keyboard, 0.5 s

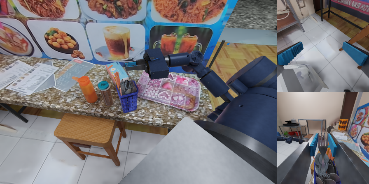R -47 368 458, -99 5 -13, -13 0 99, 23. L -653 840 10, -51 66 55, 75 3 66, 91. Base. Head -42 50. Camera 682, 0 76 64, 100 1 0

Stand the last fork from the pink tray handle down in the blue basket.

R> a2 f18 l1 x23
